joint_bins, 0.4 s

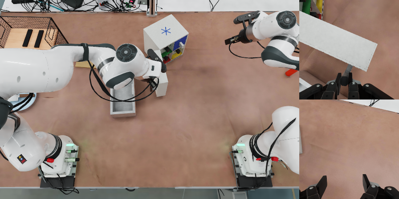R joints -85 60 96 -137 -85 130 42, 563 -435 215, 45 12 -89, 31 -95 3, 70. L joints -48 4 -11 -132 4 153 -7, 319 21 207, 16 -25 -96, -82 -57 1, 17. Camera -90 27 1044, 34 0 -94, 0 -100 0

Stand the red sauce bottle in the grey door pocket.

89 131 129 109 112 141 129 200 128 128 128 128 128 128 128 0
